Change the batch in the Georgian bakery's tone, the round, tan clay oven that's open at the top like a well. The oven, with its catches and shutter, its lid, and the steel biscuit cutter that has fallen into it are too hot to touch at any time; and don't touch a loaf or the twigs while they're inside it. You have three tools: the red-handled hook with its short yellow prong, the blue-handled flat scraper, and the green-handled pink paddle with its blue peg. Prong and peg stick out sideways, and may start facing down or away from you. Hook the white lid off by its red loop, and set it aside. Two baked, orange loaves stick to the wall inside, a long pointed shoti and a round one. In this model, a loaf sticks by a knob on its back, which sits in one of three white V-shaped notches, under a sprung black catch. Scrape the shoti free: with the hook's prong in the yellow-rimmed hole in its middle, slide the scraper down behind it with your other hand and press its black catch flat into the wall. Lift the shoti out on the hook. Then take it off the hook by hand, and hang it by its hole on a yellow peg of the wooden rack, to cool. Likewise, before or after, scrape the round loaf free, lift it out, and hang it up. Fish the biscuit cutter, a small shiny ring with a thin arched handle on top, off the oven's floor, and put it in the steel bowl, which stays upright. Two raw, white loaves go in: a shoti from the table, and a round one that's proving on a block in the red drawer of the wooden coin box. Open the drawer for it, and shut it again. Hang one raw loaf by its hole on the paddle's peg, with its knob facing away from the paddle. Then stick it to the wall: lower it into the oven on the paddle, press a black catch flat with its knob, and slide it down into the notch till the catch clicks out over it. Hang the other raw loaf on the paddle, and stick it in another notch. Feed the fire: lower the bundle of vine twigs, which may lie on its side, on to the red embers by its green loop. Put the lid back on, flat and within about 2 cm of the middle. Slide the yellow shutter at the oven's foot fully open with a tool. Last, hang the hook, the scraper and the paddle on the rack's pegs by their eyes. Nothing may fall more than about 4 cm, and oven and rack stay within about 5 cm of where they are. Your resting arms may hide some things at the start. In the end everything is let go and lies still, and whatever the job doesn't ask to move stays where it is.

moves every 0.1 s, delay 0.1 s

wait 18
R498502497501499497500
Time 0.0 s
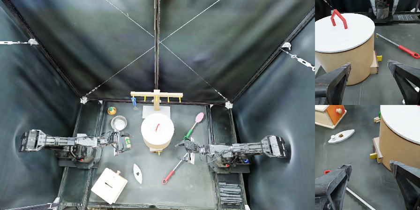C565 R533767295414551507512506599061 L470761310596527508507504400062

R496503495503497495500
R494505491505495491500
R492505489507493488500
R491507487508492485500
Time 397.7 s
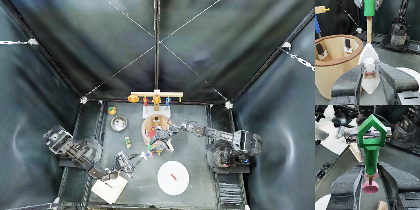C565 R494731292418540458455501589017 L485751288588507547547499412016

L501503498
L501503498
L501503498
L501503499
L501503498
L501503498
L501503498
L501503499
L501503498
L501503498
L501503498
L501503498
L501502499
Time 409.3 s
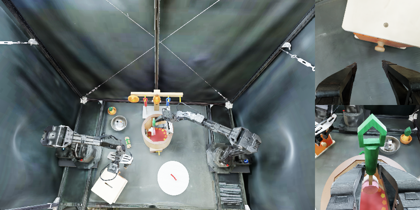C565 R499747332409540493492500600017 L449788275489586451406507532041

R503502497 L498507500496510504500
R503502497 L498505500496508503500
R502501497 L499505500497508502500
R501501499 L499505500497508502500
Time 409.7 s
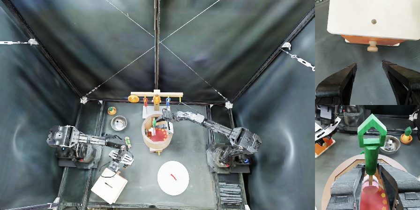C565 R500747332409540493492500600017 L447790276479584450410503543041

L499505499497508502500
L498505499497508503500
L501503499497504502500
L502501499
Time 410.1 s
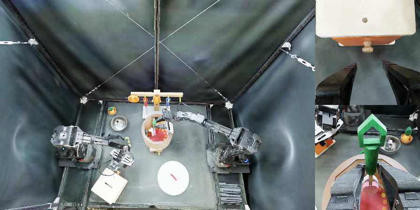C565 R500747332409540493492500600017 L445792276471582451415501552041

L504499499
L503498498
L503498498
L503499498
L504499498
L504498498
L504498498
L504499498
L504499498
L504499497
L504499497
L504499498
L504499497
L504498498
L504498498
L504499498
L504499498
R493501499500499501490 L500504495
R486502499501499502490 L497508492499499501500
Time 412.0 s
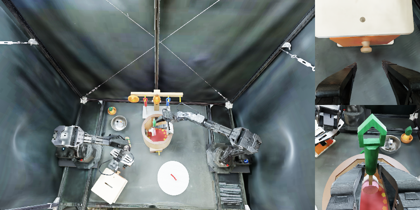C565 R500747331409540493492499600017 L445793276471582451415502552041

R483501499 L495511489
R483499500499501501490 L495512486498499502500
R485498502 L495512486
R486498502500500500490 L495511487498500501500
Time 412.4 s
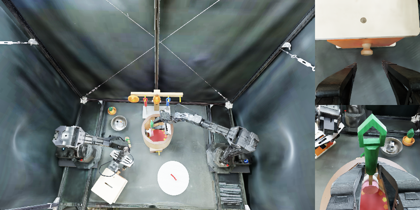C565 R495749330408539492491499600017 L444796274471582450414501551041

R487499502 L495512488
R487498502499501501490 L494512488
R492506501 L495512488
R496514499499500499490 L495512489
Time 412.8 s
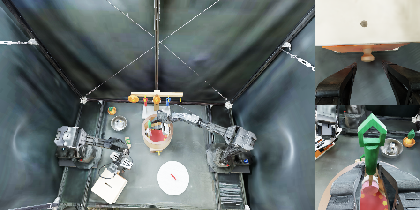C565 R492749331408539492491499600017 L443800272471582450414501552041

R498515499 L496508491
R499516499 L497504494
R499513500 L499501497
R499513500 L500500498
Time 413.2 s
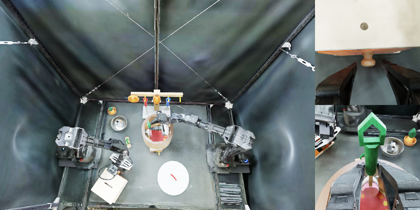C565 R492753330409540492491499600017 L442802271471582450414501552041

R499513500
R499514500 L501499498
R500514500 L501500498
R500514500 L502500498
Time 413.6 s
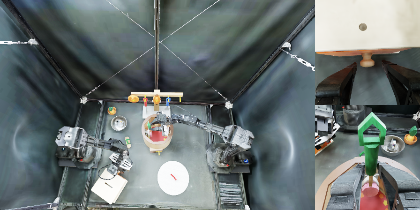C565 R492756330409540492491499600017 L442802271470582450415501552041

R501513503499501500490 L502500498
R501512505 L502500498
R501510507 L502499497
R501511505 L502499497
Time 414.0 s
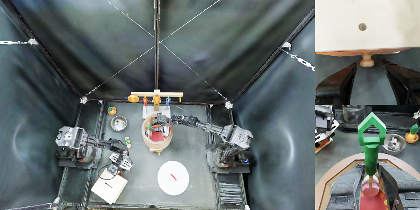C565 R492759330408539492491499600017 L442802271470581450415501552041

R501511504 L502499498
R502510503 L501500498
R501508503 L502500498
R501508503 L502500498
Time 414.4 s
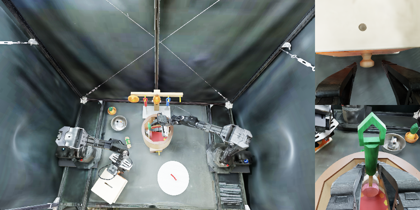C565 R492759331408538492491499600017 L442802271470581450415501552041

R500506502 L502499498
R499504500 L502499498
R499504500 L502499498
R500503502 L502499498
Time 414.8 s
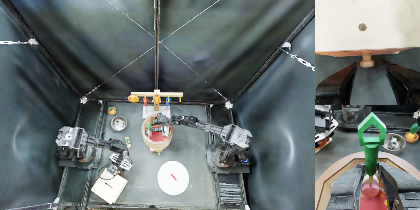C565 R492759331408538493492499600017 L442802271470581450415501552041

R500504501 L502499498
R500504501 L502500499
R500504501
R500504501
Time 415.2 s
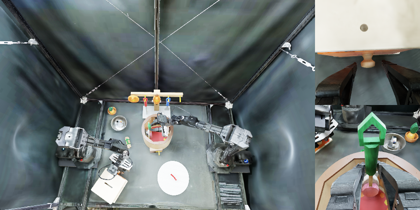C565 R492759331408539493492500600017 L442802270470581450415501552041

R500504501
R500504501
R500503501
R500503501
R500503501
R500503501
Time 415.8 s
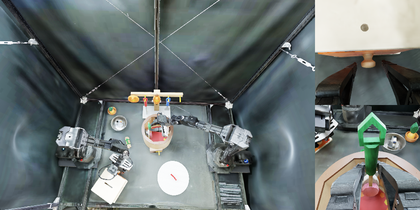C565 R492759331408539493492499600017 L442802270470581449415501552041

R500503501
R503500501500500501490 L502497499501501498500
R506496501501500501490 L505495498501501497500
R509497502 L504496498
R511497502 L502497498
R512498503 L498500499500500501500
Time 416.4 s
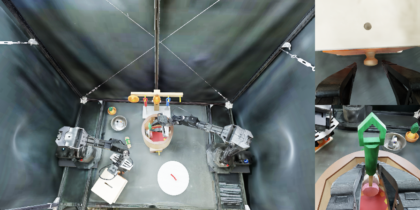C565 R494759330408539492491499600017 L443801270472582450415503552041

R512498504 L495502499
R512499503 L495502499500500502460
R512499503 L496502499500500502460
R512498504 L501501506500500501472
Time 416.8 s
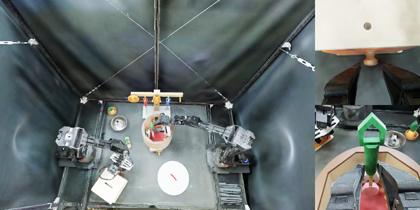C565 R497760330408539492491499600017 L443801270471581450415502552023

R512499504 L507501513500500501478
R508496504 L511501521501500501478
R504495503 L513501525501500500478
R500494502 L513501526
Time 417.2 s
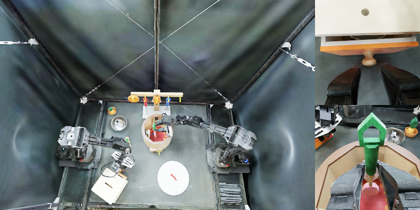C565 R500761331409540492491499600017 L446801275471581449415502552023

R499494502 L514501526
R499494502 L510501518
R499494502 L509501517
R499494502 L507501516
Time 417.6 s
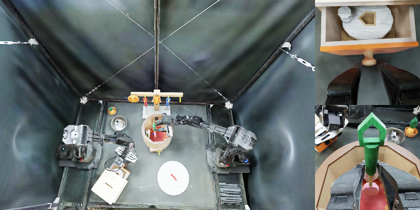C565 R500761331409540492491499600017 L450801282471581450415502552023

R499494502 L509500517
R499494502 L506500511
R499494502 L504501510
R500495501 L504500509
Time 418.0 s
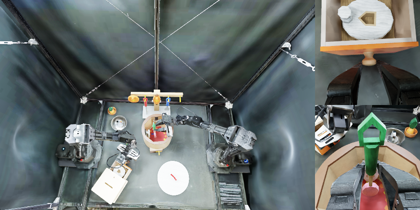C565 R500761331408539492491499600017 L453801286471581450415502552023

R500496501 L504501510
R500497501 L504500509
R500497501 L504500509
R500497501 L503500506
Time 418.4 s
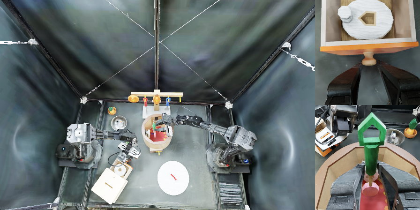C565 R500760331408539492491499600017 L454801289471581450415502552023

R500497501 L501500504
R500497501 L499501502
R500497501 L497501501500500501490
L497501501
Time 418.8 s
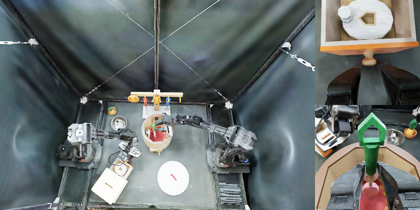C565 R500760331408539493491499600017 L455801289471581450415502552023

L497501501
L497501501
L497501501
L497501501
L497501501
L497501501
L497501500
L498501500
L498501500
L498501500
L498501500
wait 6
R507495500499500500490 L502500504
R513490501498500501490 L505500508500500499490
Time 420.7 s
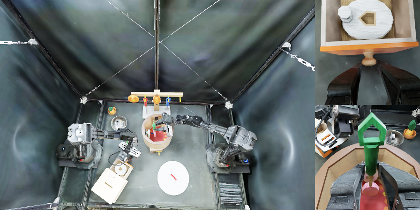C565 R500759331408538492491498600017 L455802289471581449415502552023

R513478503499500502490 L505499507
R510470504499501502490 L505498505
R505477502 L504498503
R502472501 L503499502
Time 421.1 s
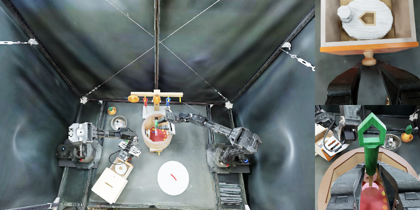C565 R503750332407536493492499600017 L455802290471581449414501551023

R501468500 L502499501
R501468501 L501499501500501499490
R501466501 L502499501500501499515
R501464502 L502499501500501499515
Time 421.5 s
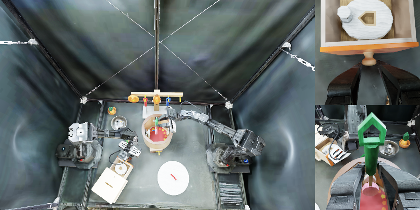C565 R503739332407535492492500600017 L455802290470581449414501552024

R501467502 L502499501500500499514
R501462501 L509487504500499497500
R501455502 L514476509500499496500
R500453501 L517469512502498496500
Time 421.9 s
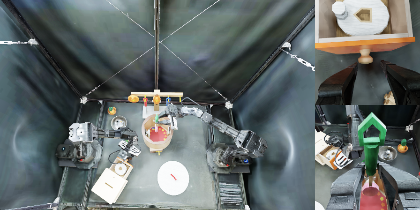C565 R503724332407535492492500600017 L454801292469581450415500552038

R500454502 L518468513503496496500
R499467497501502501490 L513476505505492497500
R498479492500503501490 L510482500507489497500
R495495478499508499490 L514480498509486496500
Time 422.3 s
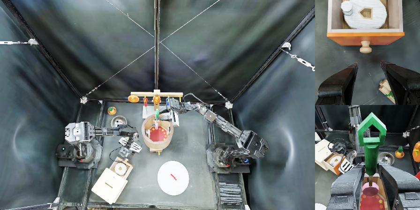C565 R504712331406535494494500600017 L457794296473584452410497544038

R493505466499512497490 L519477498511484495500
R494509472500509497490 L517480497508490495500
R493509470501508498490 L516481496507492494500
R493510472501511499490 L515481495506490495500
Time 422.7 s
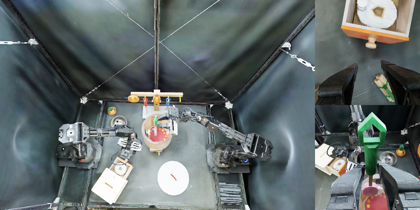C565 R502711321407537505506502600017 L459790296481589458405493529038

R491509463502512500490 L515479494507489495500
R489511458504510499490 L512481491507489496500
R489515460505510498490 L509483488507490496500
R488517462505510498490 L506484487507489497500
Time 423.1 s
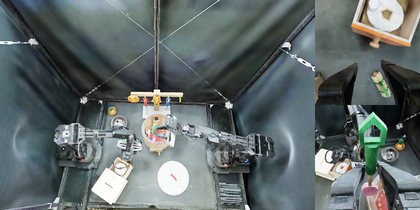C565 R499713308409538518522506597017 L461786295487593464401492513038

R490515475506505498490 L504488489504493497500
R492522477508507497490 L504489487503493497496
R494528478506512497490 L505487486504489497500
R493530473506511497490 L504487484504489497500
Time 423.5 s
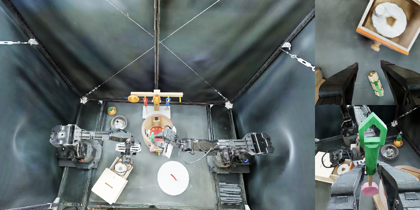C565 R497718300413539531535505594017 L460783293491595469400491500035

R493530469507510498490 L503487482504489496500
R493533472506512499490 L502489481504487496500
R494529476506510500490 L502490483503488496500
R494522476505507501490 L501492481503486497500
